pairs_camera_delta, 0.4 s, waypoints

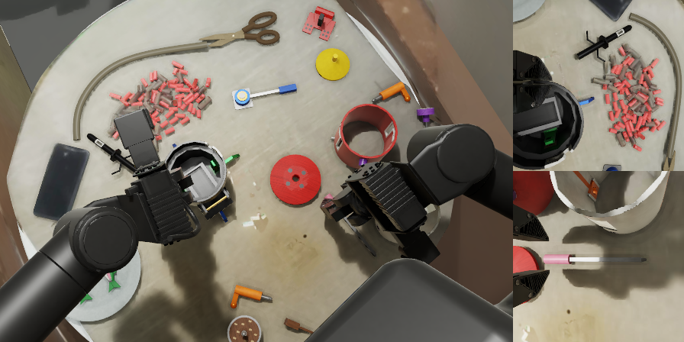R 143 52 964, -14 4 99, -78 62 -14, 37. L -155 19 921, -13 -10 99, 93 -35 9, 6. Camera 1005, 0 -22 -98

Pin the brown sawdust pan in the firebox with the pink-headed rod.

R: position x=+1 y=+0 z=+0 rotation rx=+0.0 ry=-0.7 rz=+0.2 grip=+1 | L: position x=-1 y=+1 z=+1 rotation rx=-0.2 ry=+0.4 rz=+0.3 grip=+17
